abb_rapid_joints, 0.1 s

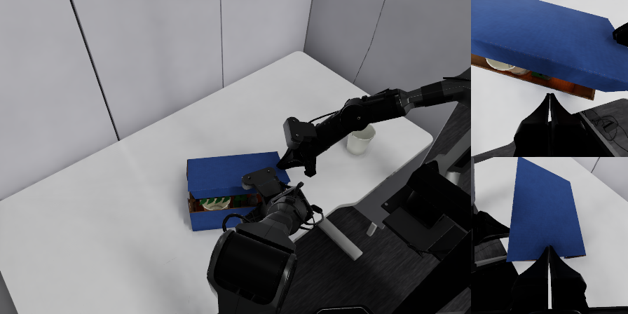R joints 41 86 -49 23 22 -34, 265 -34 147, 37 54 -76, 82 -57 0, 0. L joints -63 87 -40 42 33 -80, 213 70 95, 48 -15 -86, -27 -96 1, 0. Camera -128 424 879, 51 -40 -76, -62 -79 0
T_ROB_R: MoveAbsJ [40.8,85.9,-48.9,22.8,22.1,-34.1], vmax, fine, tool0;
T_ROB_R: g_MoveTo 0.0;
T_ROB_L: MoveAbsJ [-62.6,86.8,-40.1,42.2,32.6,-80.2], vmax, fine, tool0;
T_ROB_L: g_MoveTo 0.0;

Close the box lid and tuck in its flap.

T_ROB_R: MoveAbsJ [40.8,85.9,-48.9,22.8,22.1,-34.2], vmax, fine, tool0;
